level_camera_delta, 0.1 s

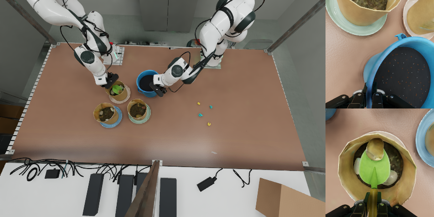R -415 870 497, -6 99 11, -58 6 -82, 17. L -38 882 456, -37 92 15, -67 -37 64, 11. Camera 1047, 1 95 31, 100 -1 0

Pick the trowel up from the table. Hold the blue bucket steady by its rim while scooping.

R500501502517512494483 L505505501501501498489
